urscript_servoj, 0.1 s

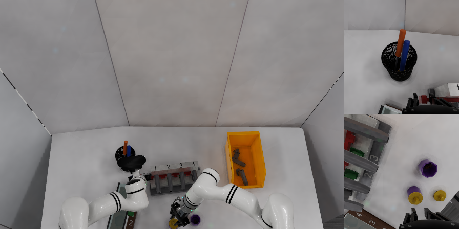R joints 69 108 -130 -58 -100 -74 293, 289 37 98, -17 30 -94, -87 -50 0, 24. L joints -63 -89 156 72 132 54 99, 471 174 80, 45 5 -89, 10 -100 0, 24. Camera 56 58 1359, 48 -2 -88, -3 -100 0
servoj([1.2098, 1.8897, -2.2625, -1.0086, -1.7406, -1.2881, 5.1197]) # right
rq_move(156) # right
servoj([-1.1025, -1.5487, 2.7195, 1.2649, 2.2965, 0.9355, 1.7275]) # left
rq_move(157) # left

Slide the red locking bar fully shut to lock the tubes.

servoj([1.2130, 1.8780, -2.2578, -1.0242, -1.7351, -1.2993, 5.1256]) # right
rq_move(151) # right
rq_move(160) # left
